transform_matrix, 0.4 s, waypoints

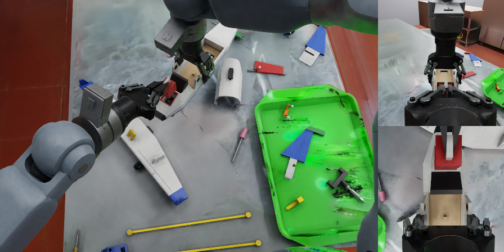R 565 -157 119, -1 -5 -100, 84 54 -4, 72. L 511 -64 219, 46 -75 -47, -84 -54 3, 6. Camera 113 41 900, 38 -16 -91, -38 -92 0
right matrix: -0.541 0.841 -0.010 0.565 0.840 0.540 -0.053 -0.157 -0.039 -0.037 -0.999 0.119; gripper: 0.072
left matrix: 0.278 -0.842 0.462 0.511 -0.384 -0.538 -0.750 -0.064 0.880 0.031 -0.473 0.219; gripper: 0.006

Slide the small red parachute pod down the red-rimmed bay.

right matrix: -0.536 0.844 -0.012 0.565 0.844 0.535 -0.047 -0.157 -0.033 -0.036 -0.999 0.119; gripper: 0.031
left matrix: 0.285 -0.842 0.459 0.511 -0.391 -0.539 -0.746 -0.064 0.875 0.033 -0.482 0.199; gripper: 0.000
